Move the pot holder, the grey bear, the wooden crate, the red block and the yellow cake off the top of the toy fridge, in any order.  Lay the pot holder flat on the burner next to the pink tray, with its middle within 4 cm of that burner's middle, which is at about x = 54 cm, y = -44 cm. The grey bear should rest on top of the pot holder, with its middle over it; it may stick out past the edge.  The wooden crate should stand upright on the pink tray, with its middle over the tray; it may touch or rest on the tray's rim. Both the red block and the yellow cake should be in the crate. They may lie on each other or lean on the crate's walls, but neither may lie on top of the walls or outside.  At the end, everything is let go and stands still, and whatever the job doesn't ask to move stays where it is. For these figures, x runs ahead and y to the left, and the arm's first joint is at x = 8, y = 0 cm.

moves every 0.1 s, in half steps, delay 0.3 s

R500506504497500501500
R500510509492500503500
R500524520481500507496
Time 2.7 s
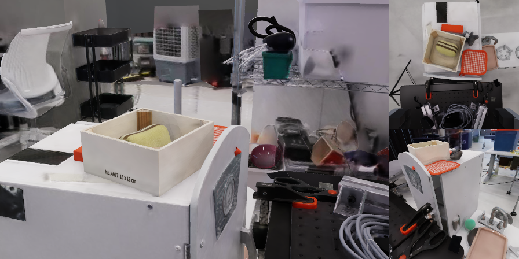C519 R510490385501600499529501596078e619402354

R498534528475502511500
R499544537470502513494
R499546537467502514500
R498546539465502515500
R497548540465502515500
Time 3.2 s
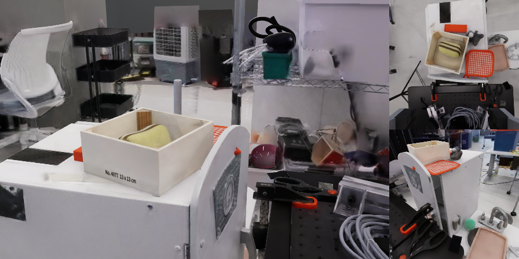C519 R510496390495598483530518594070e616401358

R495546540465502515495
R494546541465500515495
R494544541465500515493
R496544542465502515500
R496544542465502515500
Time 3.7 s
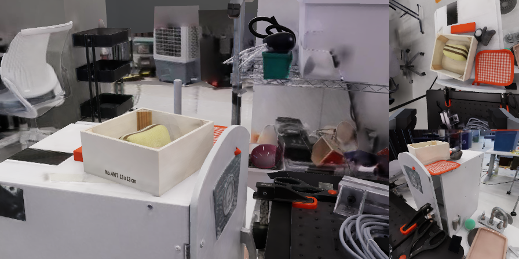C519 R511509401481585451527552581060e599398370

R496546542465500515500
R493548543466500513494
R493548543466500513494
R496548542465500515493
R498546543463502514500
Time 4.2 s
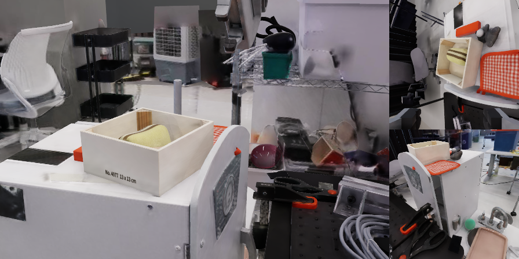C519 R511520410472565430522576562059e574401380

R497548540464502512500
R494550537466500513500
R493552534465500515494
R496554533465500515494
R496556529466500513493
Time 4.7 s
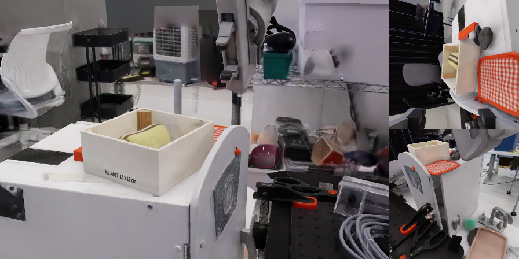C519 R511534420465533413512594531050e542422397

R495556526466500511500
R493554519475500511500
R497548516483500508500
R497536512489500504500
R494516508
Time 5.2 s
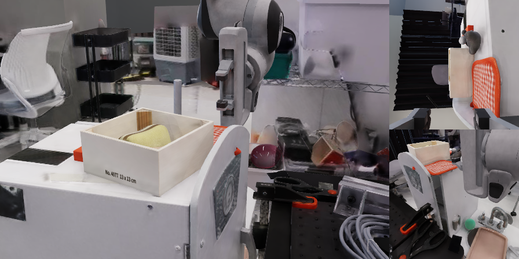C519 R511547426462506408502600505041e535442413

R495518506
R497518503
R498522504
R498520504
R497516505
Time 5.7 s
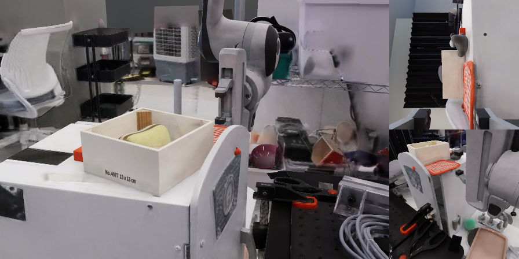C519 R510553428462501407501600501041e535452419

R497510503
R499512502
R498514504
R498514504
R497508501
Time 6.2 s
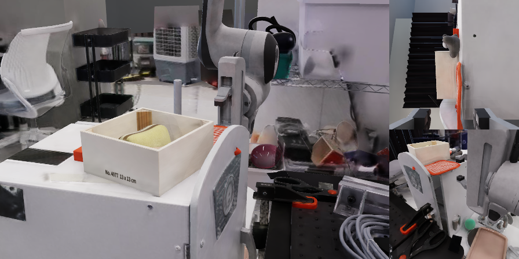C519 R510556428462501407501600501041e535455420

hold
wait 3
R495502491497500501495
R492502483497500501495
R488502468499500502495
R485502460500500500496
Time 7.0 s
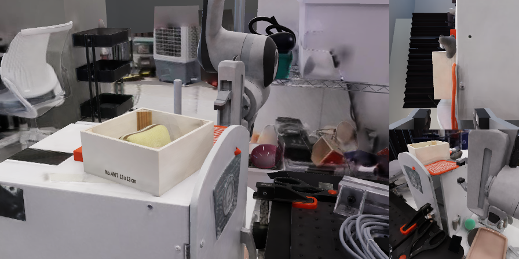C519 R510558428462501407500600500040e535456420

R489498471501500498495
R491500481501500498495
R495500487
R497500488500500500495
R497500492500500500495
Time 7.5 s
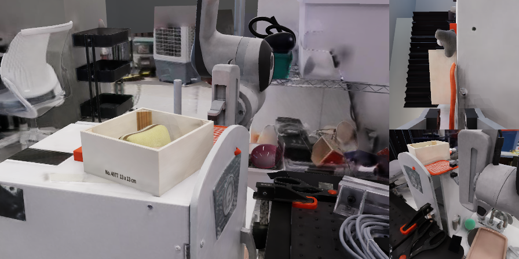C519 R507558421463500407500600500024e533455418

R500498500500500500495
R502498501500502500495
R502498501500500500495
R500498500500500500495
R500500500500500500495
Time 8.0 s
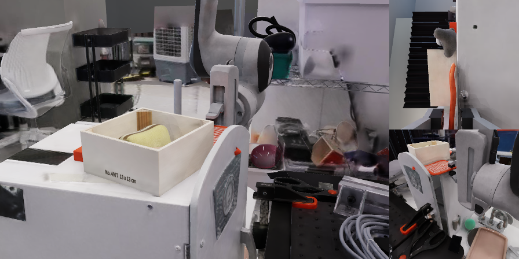C519 R506558420462500407500600500015e533454418

R502500501500500500495
R503500499500500500495
R503500499500500500495
R501500498500500500495
R501488503500500500509
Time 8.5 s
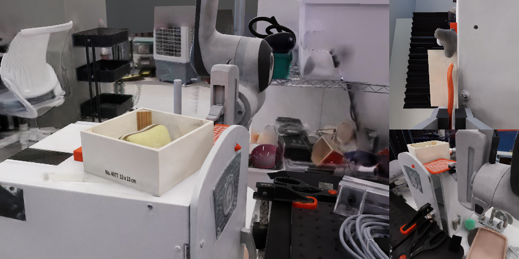C519 R506558420462500407500600500005e533453417

R502474505
R505464509
R506466511
R504484506
hold
hold
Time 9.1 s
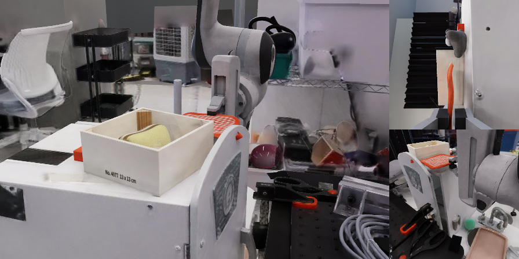C519 R507552421462500407500600500005e534450417

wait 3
R501500507
R500500513
R503500528503504499500
R505500537503506499500
R506498553503510497500
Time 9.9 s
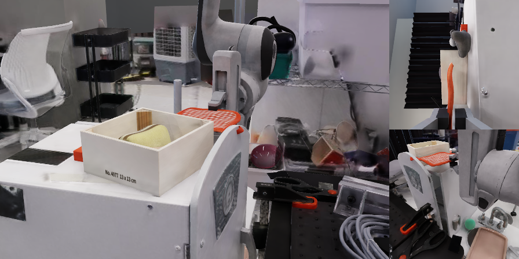C519 R507552423462500408500600500005e535449418

R507498562503512497500
R507498567505512498500
R507500567503512497500
R502508567505516494500
R500514566508520493500
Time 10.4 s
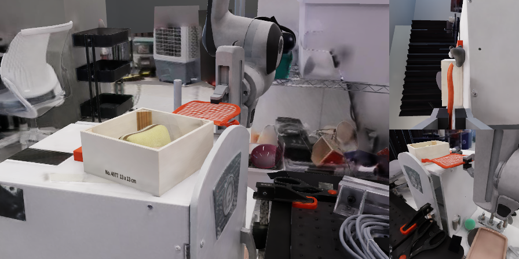C519 R509552436454505411502600504005e540450422

R497520565509526491500
R493524563509528489500
R493530563510530487500
R492532560511532485500
R491532562510534487500
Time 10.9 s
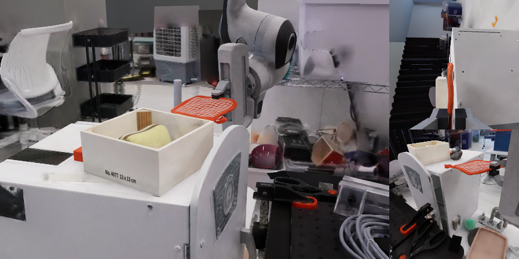C519 R509555453438515423511599510005e544452426

R492532560510534487500
R492532560511534485500
R492532560511534485500
R490532559511534485500
R492532560509534486500
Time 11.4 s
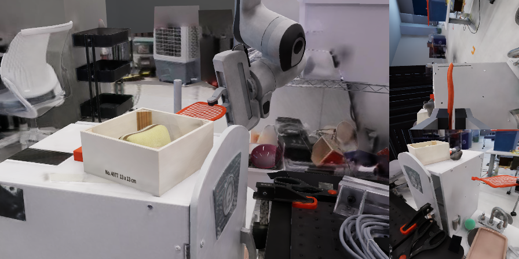C519 R508564470421530446527595514005e546453427

R495536555509534486500
R497540549507534485500
R499546539505534485500
R500548533503534484500
R503554528501534483500
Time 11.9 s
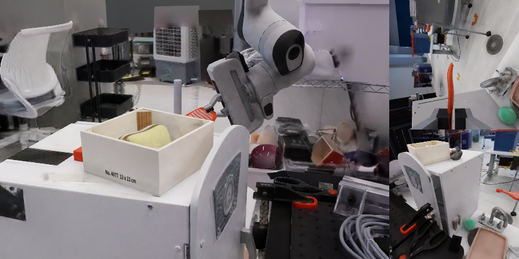C519 R507573485414545475544589511005e545454427

R506556525501534483500
R506556525500536485500
R506556525500536485500
R506556525500534485500
R504556524500532485500
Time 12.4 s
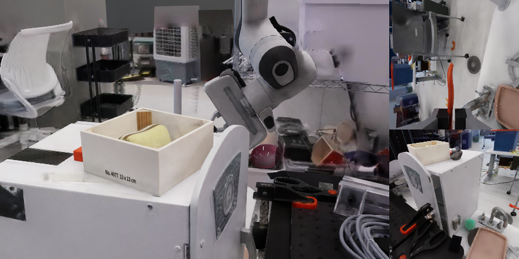C519 R509587493418558502558582495005e541459426

R503558521500528487500
R505560518500526487500
R506564511499520488500
R505566504500514491500
R503568499499510493500
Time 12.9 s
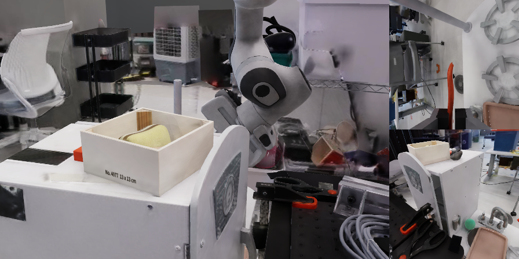C519 R511602498430568522564573478005e538468426

R504568500499508493500
R500566500498506495500
R502564501498506495500
R504560500499506497500
R507556499
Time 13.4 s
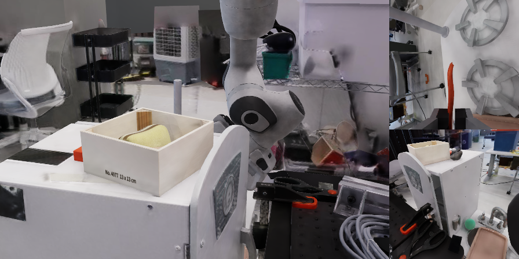C519 R512619497437573527567568471005e537482426

R512548499
R517546497
R519542493
R520544489
R512530492e522522510
